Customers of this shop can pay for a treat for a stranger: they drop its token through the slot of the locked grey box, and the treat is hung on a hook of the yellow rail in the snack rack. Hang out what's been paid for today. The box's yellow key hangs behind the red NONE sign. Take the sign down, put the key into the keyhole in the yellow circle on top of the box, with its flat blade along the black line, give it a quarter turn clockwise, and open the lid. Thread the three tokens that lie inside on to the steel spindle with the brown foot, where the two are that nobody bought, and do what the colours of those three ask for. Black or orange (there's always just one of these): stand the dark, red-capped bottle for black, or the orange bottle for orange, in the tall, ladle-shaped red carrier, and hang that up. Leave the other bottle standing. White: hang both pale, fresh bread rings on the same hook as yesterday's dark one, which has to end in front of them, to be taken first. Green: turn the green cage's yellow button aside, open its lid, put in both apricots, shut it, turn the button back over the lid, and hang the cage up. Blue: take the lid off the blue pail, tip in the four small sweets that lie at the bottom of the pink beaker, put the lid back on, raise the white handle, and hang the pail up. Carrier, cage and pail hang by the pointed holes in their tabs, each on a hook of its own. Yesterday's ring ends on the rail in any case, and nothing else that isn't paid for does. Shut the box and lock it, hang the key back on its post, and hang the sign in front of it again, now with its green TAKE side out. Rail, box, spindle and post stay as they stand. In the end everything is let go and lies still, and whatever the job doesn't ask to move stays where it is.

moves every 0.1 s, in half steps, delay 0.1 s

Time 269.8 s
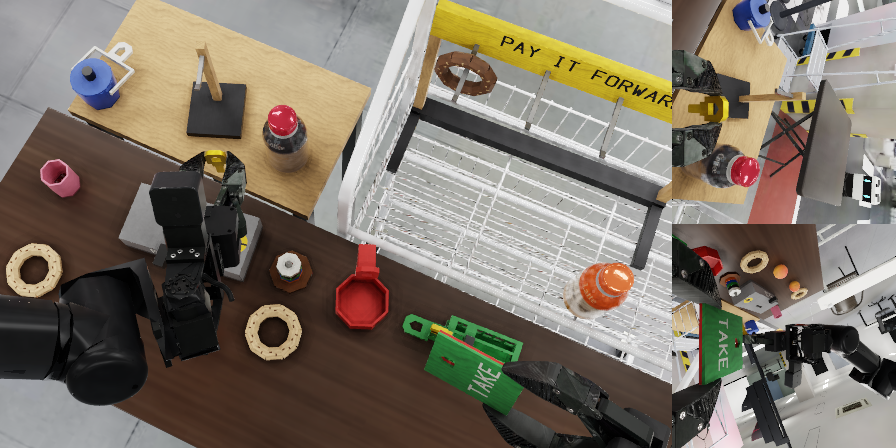C573 R538685267414512549510409540072e622651164 L462714341498550587600501502026e395638266

L454480587482508499490
L473486576484514499490
L488488545492508499490
L490484522
L501496504
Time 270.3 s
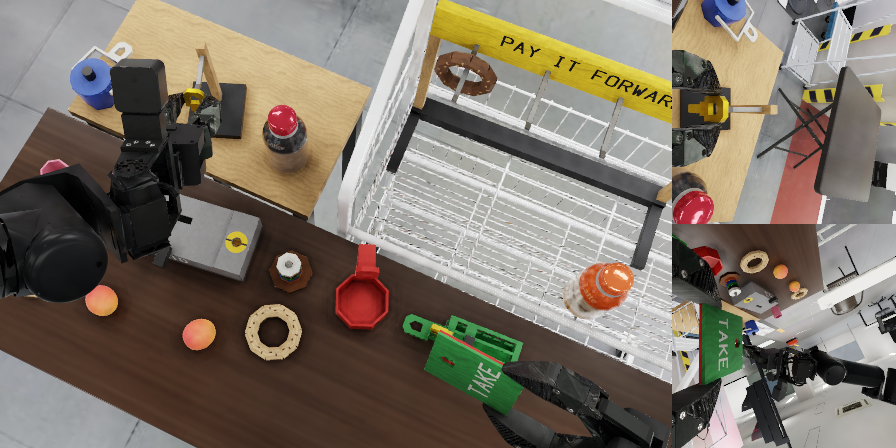C573 R538685267414512549510409540072e622651164 L455712358504562579600500494026e390630263

hold
hold
L498496502
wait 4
L499502504
L500504510502498500490
L502504510
L505508507
L502510510
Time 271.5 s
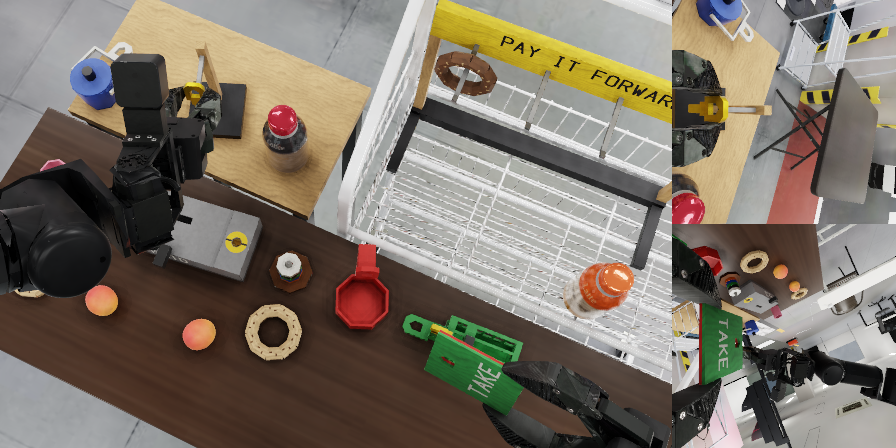C573 R538685267414512549510409540072e622651164 L455712360504561579600500496026e391630264

L503508508
L501508508
L504508510502500500490
L501506508
L503508506506502501490
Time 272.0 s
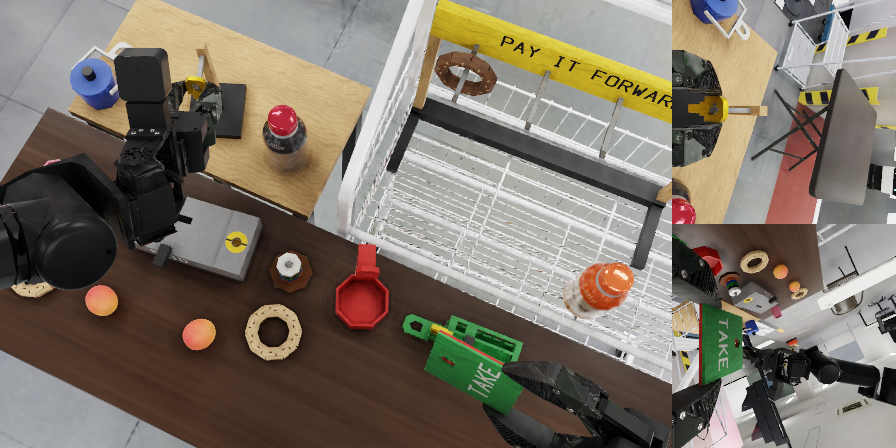C573 R538685267414512549510409540072e622651164 L456713363504560580600500496026e392632265

L502510510508502501490
L503510506506500499490
L501506508506500499490
L502508510
L501508506502500502490
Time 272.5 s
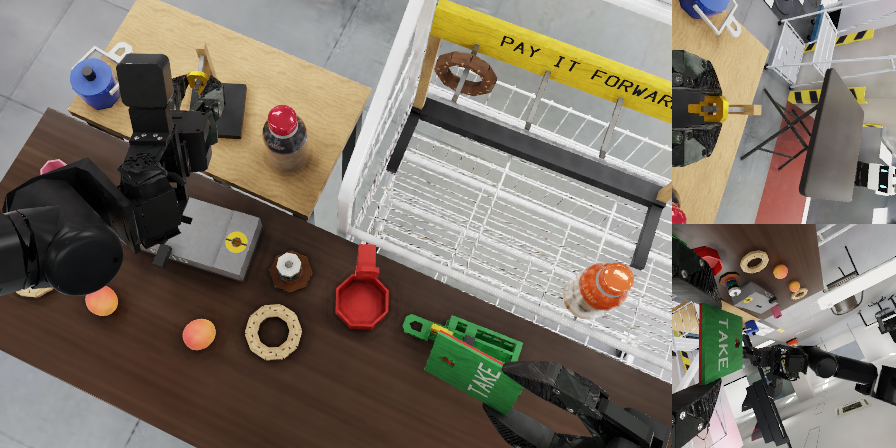C573 R538685267414512549510409540072e622651164 L456714366504555584600500495026e394633266

L502504502
L502504498
L500504498
L500504498
L500504498
hold
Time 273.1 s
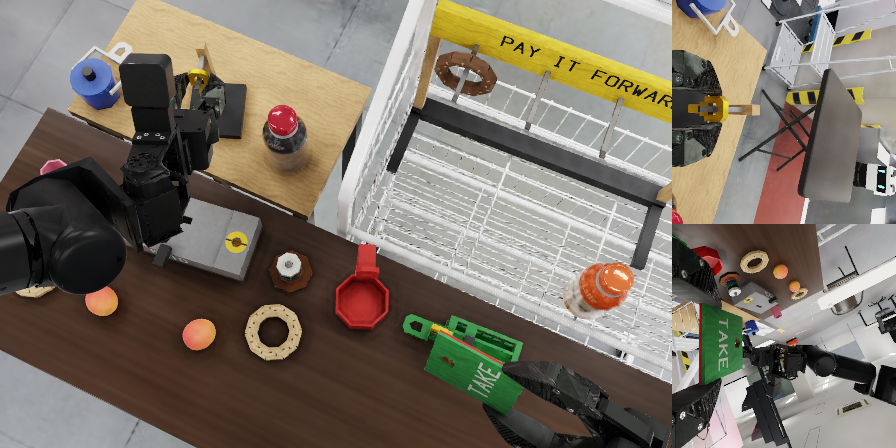C573 R538685267414512549510409540072e622651164 L456715366504554584600500496026e395634267

hold
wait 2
L502500514506500499490
L503500528512500498490
L502506524508500499490
L501510516
